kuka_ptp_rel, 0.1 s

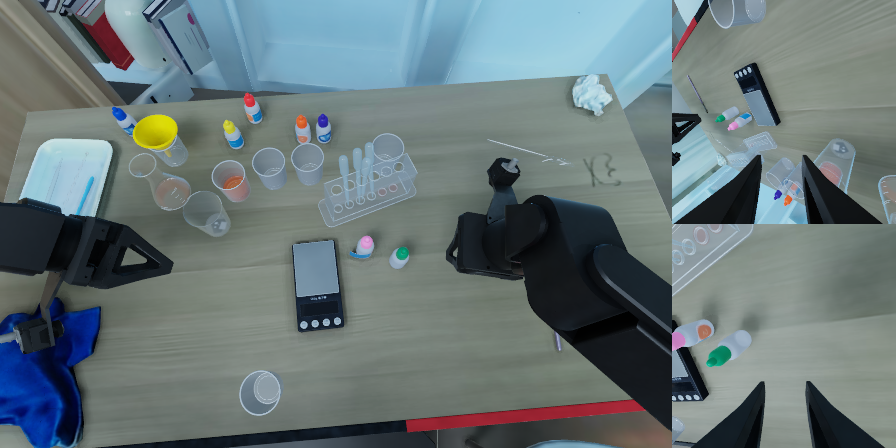R joints -55 40 66 -92 -82 -49 72, 481 -216 91, 10 19 -98, -8 -98 -20, 31. L joints 64 -50 -77 92 -66 -13 61, 449 178 149, -2 -61 -79, 26 76 -59, 31. Camera 356 -42 566, 33 1 -94, 2 -100 0

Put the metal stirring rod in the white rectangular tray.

R: PTP_REL {A1 0.15, A2 1.45, A3 0.56, A4 0.37, A5 0.24, A6 1.88, A7 0.26}
R: GRIP(32.0)
L: GRIP(32.3)
